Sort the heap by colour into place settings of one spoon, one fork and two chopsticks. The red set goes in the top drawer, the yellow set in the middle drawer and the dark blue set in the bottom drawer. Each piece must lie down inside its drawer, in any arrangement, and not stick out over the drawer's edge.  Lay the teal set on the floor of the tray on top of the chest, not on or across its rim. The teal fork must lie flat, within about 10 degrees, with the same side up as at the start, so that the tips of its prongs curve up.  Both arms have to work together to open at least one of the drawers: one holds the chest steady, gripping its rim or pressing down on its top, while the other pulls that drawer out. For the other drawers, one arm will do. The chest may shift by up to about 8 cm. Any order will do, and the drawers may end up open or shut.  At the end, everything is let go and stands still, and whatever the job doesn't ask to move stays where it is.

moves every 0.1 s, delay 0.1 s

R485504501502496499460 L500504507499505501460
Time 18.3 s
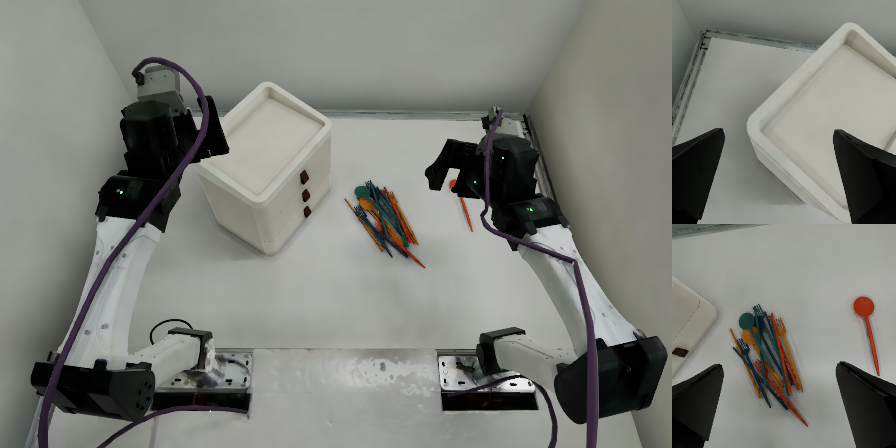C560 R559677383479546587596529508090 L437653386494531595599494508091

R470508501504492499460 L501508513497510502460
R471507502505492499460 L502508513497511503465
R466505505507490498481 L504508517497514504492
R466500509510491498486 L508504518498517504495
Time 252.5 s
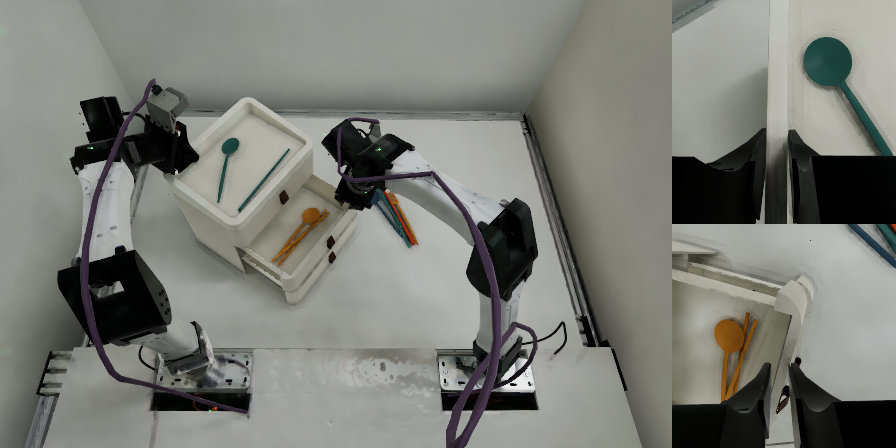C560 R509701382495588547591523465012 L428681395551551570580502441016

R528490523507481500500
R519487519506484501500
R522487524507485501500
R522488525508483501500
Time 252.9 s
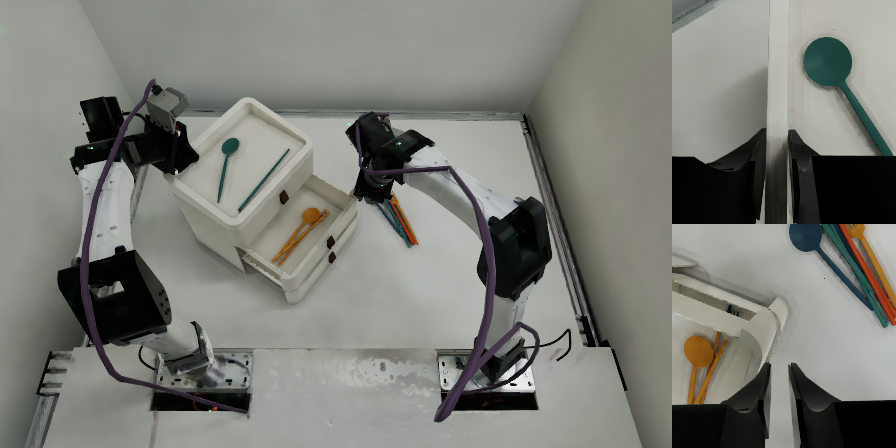C560 R518703386494588546595519476012 L428681395551551570580502441016

R527492526508481500500
R520490521507484501500
R519495524509484501500
R517500524510482500500
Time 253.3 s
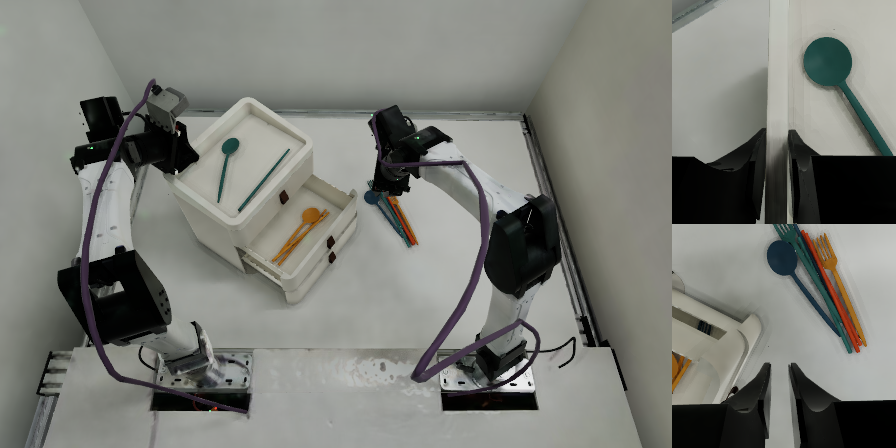C560 R528705391492588546598515488012 L428681395551551570580502441016

R519508525510480499500
R516514527510479499500
R514518530511480500500
R510523530512480500500
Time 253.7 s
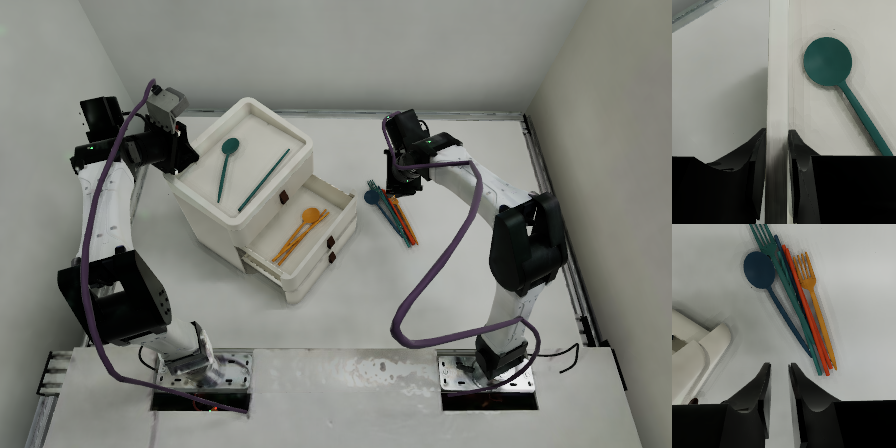C560 R536712394490588547599510503012 L428681395551551570580502441016

R502516525510484502500
R499520525510485501500
R498522526510486501500
R500527524509486501500
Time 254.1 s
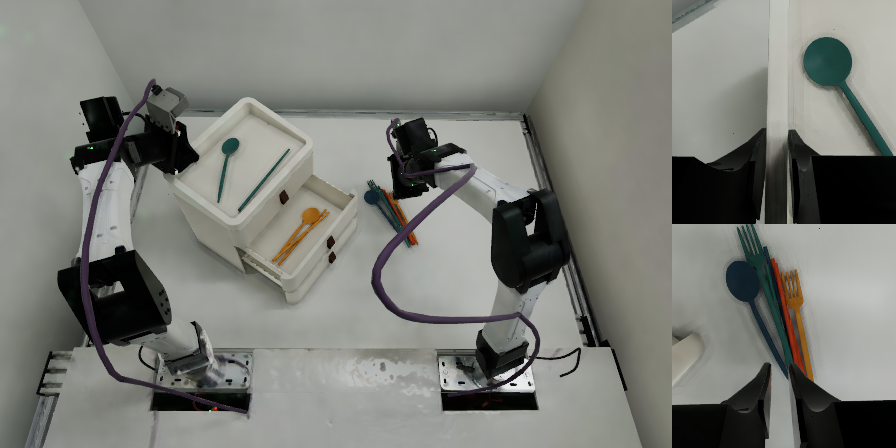C560 R539720397486586549598506517012 L428681395551551570580502441016

R502527522507488501500
R500517521507490502500
R498510521508491503500
R497507519508492503500
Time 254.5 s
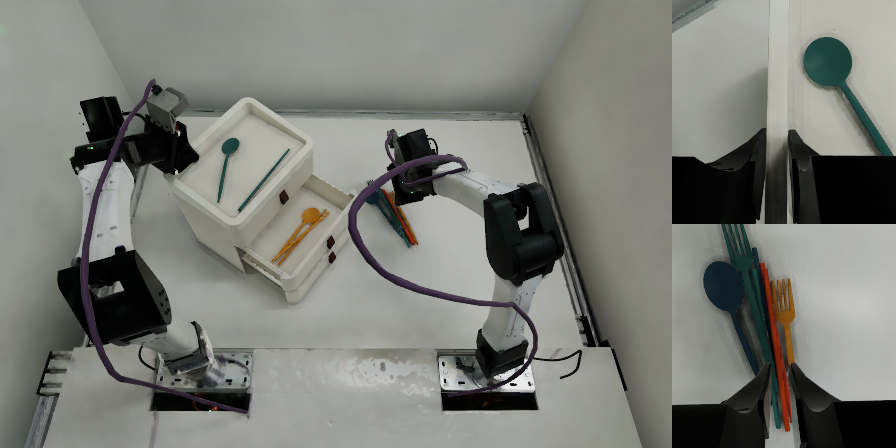C560 R542729399485585550597502526012 L428681395551551570580502441016

R497508517506493503500
R498509515505494503500
R498509514504494503500
R498508513505495503500
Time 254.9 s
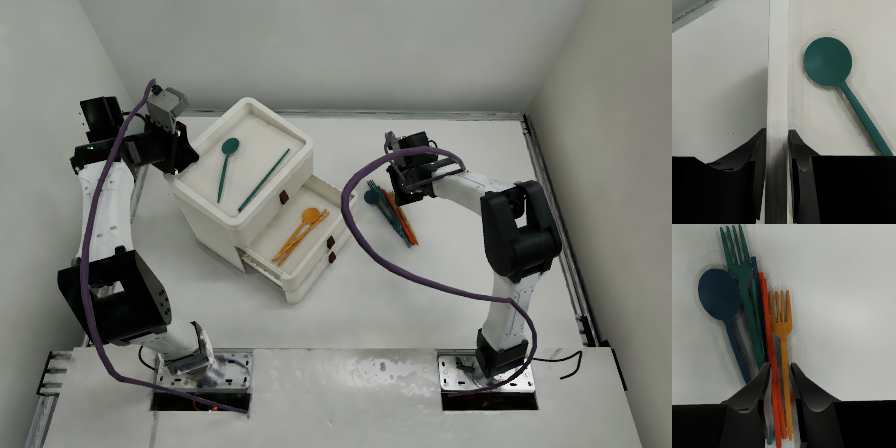C560 R542732401483584551595500530012 L428681395551551570580502441016

R498508513505495503500
R498507512504495503500
R497504512504496503500
R497501512504497504500
